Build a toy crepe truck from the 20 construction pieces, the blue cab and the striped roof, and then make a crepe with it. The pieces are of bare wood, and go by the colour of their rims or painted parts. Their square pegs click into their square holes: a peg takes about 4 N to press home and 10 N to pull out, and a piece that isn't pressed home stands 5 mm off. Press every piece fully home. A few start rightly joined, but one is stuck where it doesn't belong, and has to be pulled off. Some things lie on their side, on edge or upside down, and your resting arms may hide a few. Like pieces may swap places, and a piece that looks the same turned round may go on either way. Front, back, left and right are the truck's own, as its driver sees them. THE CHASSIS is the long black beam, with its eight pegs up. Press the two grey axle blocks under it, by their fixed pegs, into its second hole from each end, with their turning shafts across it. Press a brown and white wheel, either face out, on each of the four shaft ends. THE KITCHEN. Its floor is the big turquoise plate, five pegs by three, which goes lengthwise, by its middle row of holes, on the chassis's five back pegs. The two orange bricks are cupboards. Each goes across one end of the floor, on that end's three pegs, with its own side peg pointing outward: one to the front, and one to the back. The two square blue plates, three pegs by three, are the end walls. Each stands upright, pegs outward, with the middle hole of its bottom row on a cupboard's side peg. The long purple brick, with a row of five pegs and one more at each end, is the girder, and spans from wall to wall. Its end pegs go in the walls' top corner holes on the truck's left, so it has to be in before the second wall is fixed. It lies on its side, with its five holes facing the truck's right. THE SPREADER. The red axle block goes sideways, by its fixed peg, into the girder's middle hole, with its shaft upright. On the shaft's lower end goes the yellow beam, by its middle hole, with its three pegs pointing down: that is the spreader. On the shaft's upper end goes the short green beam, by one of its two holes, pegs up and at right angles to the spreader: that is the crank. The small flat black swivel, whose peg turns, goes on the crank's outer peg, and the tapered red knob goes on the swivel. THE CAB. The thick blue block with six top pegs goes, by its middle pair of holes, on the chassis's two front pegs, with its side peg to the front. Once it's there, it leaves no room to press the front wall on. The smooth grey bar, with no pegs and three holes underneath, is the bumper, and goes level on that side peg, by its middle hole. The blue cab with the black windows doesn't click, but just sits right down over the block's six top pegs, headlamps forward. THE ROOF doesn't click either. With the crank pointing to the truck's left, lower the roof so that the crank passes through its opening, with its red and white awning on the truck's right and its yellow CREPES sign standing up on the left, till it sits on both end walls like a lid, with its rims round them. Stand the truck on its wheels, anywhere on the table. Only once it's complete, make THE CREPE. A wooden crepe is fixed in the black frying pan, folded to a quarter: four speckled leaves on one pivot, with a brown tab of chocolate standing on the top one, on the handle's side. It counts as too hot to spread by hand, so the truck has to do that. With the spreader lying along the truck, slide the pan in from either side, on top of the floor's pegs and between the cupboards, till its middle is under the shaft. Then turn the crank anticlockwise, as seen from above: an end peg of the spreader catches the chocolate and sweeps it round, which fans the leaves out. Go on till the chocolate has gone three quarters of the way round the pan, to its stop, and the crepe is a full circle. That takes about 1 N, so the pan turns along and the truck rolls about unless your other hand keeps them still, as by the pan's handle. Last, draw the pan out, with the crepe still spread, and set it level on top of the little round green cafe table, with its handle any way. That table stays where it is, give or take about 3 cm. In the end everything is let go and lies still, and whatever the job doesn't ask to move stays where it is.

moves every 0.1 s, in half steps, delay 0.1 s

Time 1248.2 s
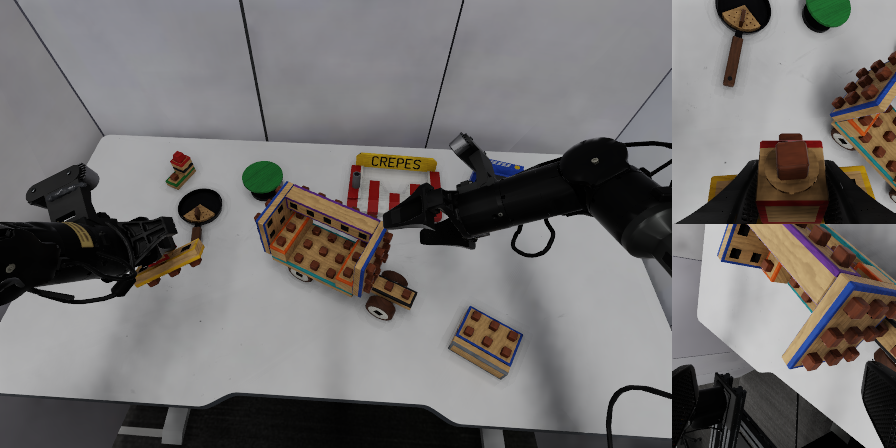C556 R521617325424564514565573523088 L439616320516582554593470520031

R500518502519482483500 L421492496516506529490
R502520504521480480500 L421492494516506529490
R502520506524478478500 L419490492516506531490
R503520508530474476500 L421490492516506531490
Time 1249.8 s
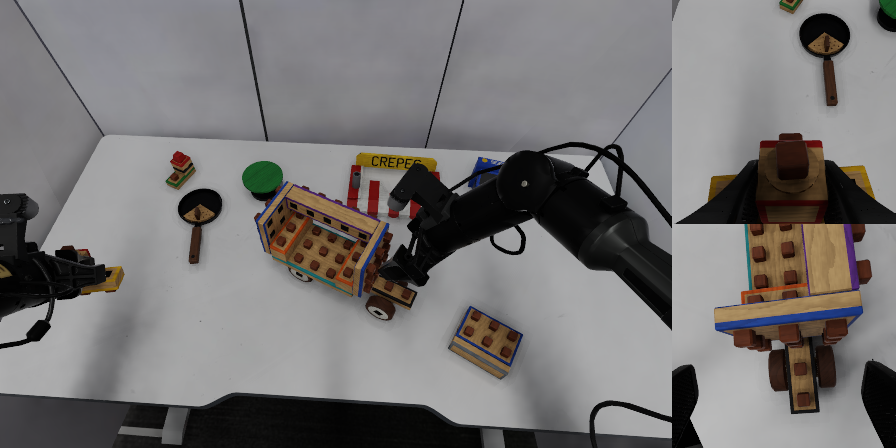C556 R519627323452586519551509586088 L414617315495578562600504504031

R497516512513492491500 L492490503506496500490
R495516512512494493500 L494496502
R497514510508498495500
R497518510
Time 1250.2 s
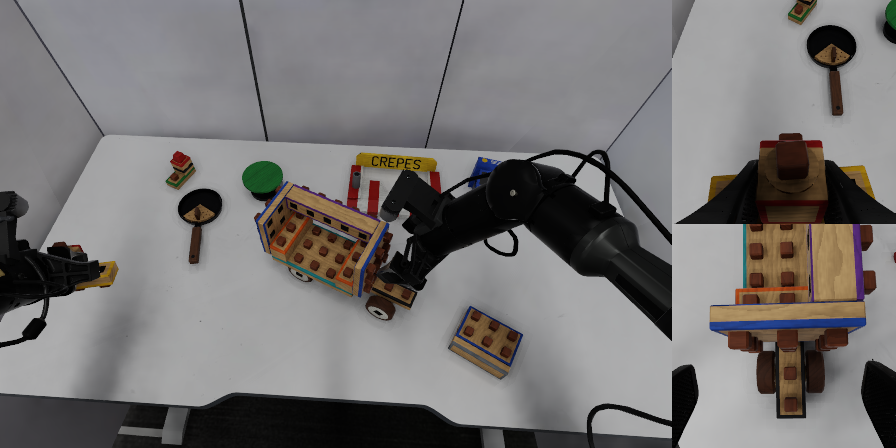C556 R518629323454586522545501589088 L412615315492576564600504507031

R497520510
R497522512504500498500
R497522510
R499518510
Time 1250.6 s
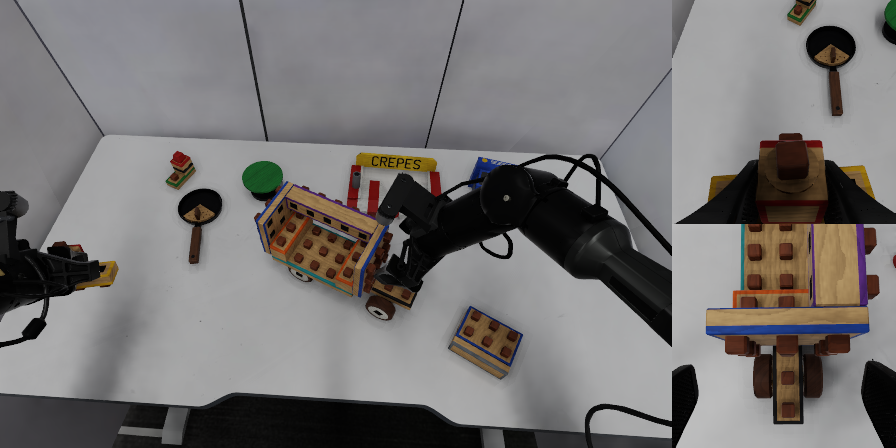C556 R517631324455586523545499589088 L413615315493576564600504506031

R501512508
R501510508
R501510508
R501510508
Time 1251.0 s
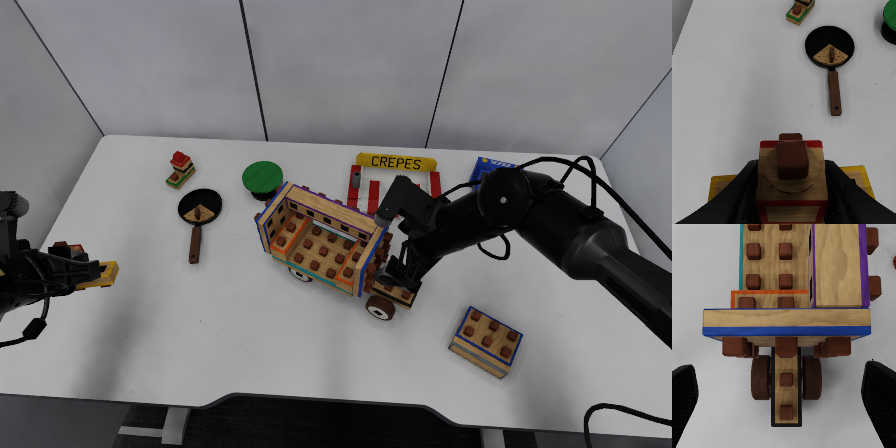C556 R517631324455586524544498590088 L413615315493576564600504506031

R500508506
R502506502
R502502502
hold
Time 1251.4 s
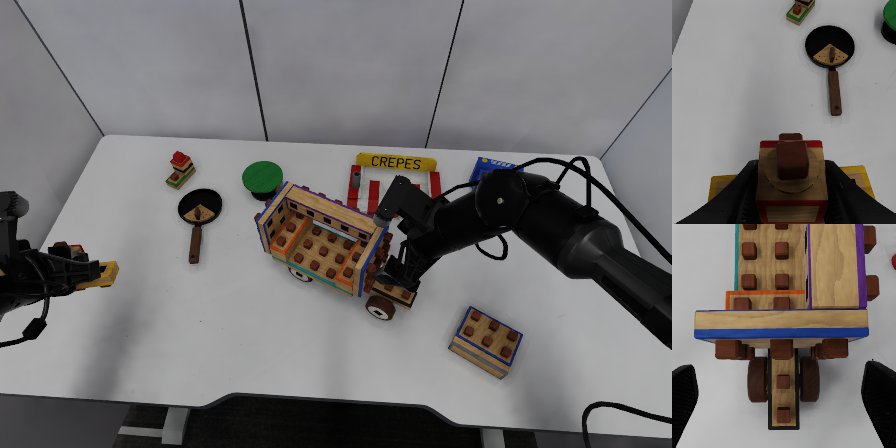C556 R517632325455586524545498589088 L413615315493576564600504506031

hold
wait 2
R494508504
R491516509
R487520509
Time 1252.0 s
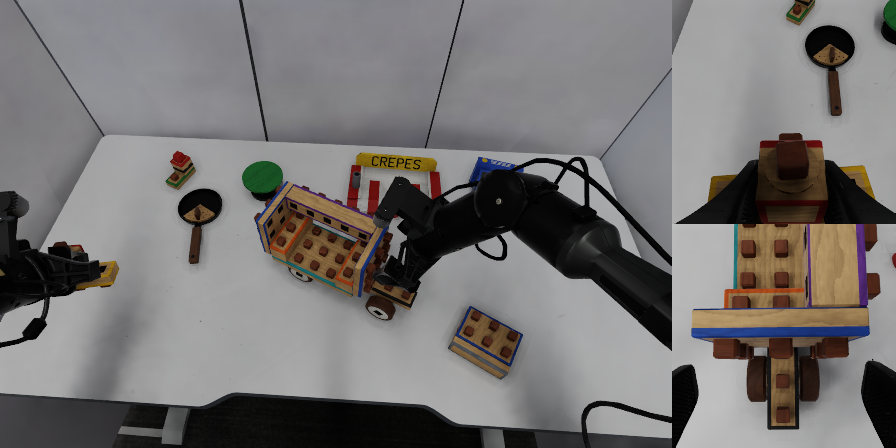C556 R517633325455586524545498589088 L413615315493576564600504506031

R489518509
R488514505
R488514503
R488514503
